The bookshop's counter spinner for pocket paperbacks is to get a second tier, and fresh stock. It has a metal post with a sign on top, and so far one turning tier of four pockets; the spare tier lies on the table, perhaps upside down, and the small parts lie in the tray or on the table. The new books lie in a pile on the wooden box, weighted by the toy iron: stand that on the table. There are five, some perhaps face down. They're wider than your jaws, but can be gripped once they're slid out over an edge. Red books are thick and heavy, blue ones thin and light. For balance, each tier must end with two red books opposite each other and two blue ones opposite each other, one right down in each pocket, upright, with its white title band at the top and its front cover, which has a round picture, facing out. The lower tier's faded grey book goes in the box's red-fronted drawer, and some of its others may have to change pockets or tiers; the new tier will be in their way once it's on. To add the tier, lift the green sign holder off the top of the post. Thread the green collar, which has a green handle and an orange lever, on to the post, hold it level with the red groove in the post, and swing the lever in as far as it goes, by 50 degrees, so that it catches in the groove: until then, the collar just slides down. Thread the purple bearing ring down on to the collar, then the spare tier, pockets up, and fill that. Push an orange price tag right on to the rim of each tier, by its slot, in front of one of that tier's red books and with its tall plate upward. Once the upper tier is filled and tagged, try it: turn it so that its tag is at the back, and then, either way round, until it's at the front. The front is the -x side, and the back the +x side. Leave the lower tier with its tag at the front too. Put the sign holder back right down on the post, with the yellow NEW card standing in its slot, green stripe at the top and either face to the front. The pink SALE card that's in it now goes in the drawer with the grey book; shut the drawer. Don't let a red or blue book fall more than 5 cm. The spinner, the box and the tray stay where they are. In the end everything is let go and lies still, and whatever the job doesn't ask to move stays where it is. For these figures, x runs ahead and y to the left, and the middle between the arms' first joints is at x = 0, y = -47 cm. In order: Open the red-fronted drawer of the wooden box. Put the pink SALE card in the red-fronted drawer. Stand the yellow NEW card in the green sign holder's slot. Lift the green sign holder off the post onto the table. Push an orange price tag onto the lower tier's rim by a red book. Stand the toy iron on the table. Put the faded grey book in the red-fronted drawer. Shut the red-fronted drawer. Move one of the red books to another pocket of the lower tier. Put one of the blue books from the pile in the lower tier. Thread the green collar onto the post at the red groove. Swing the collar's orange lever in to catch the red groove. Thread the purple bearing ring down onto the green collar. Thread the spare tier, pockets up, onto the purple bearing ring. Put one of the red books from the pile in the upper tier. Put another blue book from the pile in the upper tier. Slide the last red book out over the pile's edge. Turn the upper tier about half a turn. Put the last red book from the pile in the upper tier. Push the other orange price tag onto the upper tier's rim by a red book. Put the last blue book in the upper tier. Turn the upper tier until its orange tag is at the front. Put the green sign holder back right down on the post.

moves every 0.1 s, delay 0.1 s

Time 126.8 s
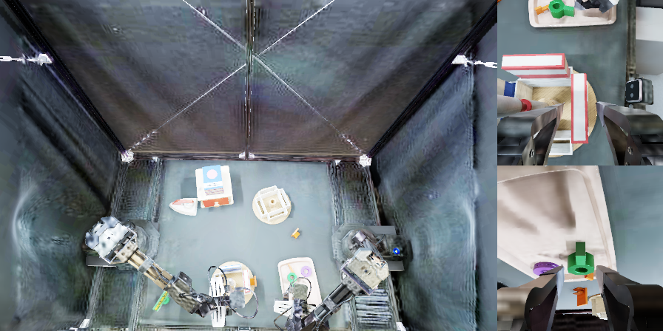C563 R550804264509577563401499515030 L493787257550587506491498600030

L501500501500500500477
L501500501500500500483
L500500500500500500483
L500500500500500500483
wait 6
L500488500
L500476500
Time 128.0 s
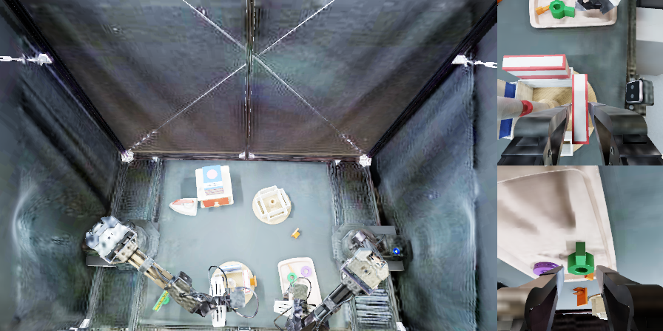C563 R550804264509577563401499515030 L493787257550587506491498600018

L500464500
L500455500
L500453500499502498490
L499454501500504499490
